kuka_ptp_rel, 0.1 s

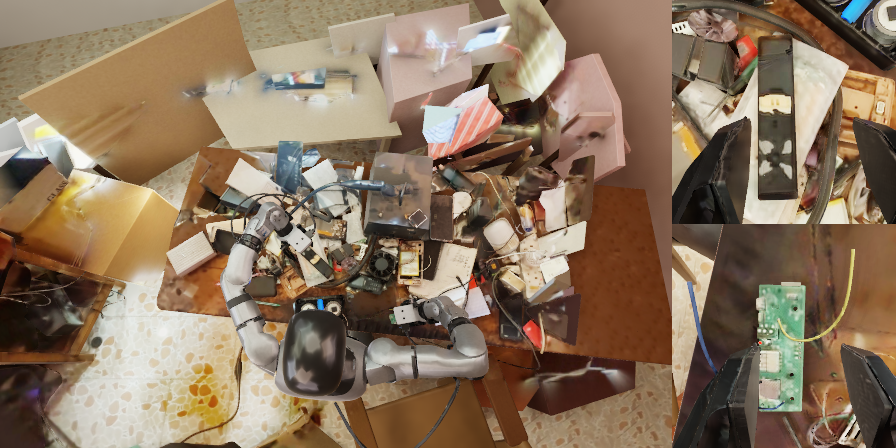R joints -63 -104 105 -12 16 -25 36, 130 -241 30, -6 37 -93, 97 24 3, 44. L joints -95 48 -95 43 -48 -27 -92, 287 84 121, -39 -46 -80, -77 64 1, 58. Camera 63 -17 1096, 31 1 -95, 6 -100 1

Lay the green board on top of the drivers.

R: PTP_REL {A1 -0.16, A2 -0.05, A3 -0.10, A4 -0.30, A5 -0.05, A6 0.40, A7 0.31}
R: GRIP(45.7)
L: GRIP(57.5)
